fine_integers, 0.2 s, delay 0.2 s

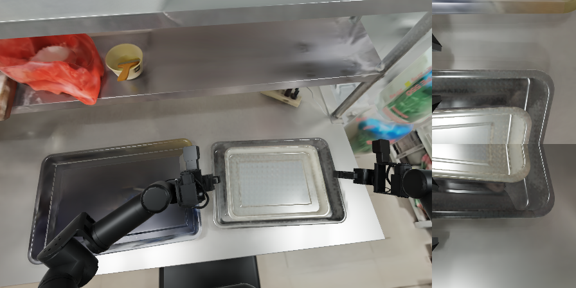R 378 -541 68, 36 31 -88, -4 -94 -34, 45. L 400 -35 68, 33 -34 -88, -4 -94 35, 45. Camera 181 -16 909, 40 -6 -92, -9 -100 2
37830,-54080,6774,-27538,1445,-4983,4548,39956,-3504,6848,27463,308,4772,4481

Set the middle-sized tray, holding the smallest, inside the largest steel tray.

37806,-53319,4773,-27526,1453,-4953,4598,39727,-4288,4823,27464,297,4720,4610
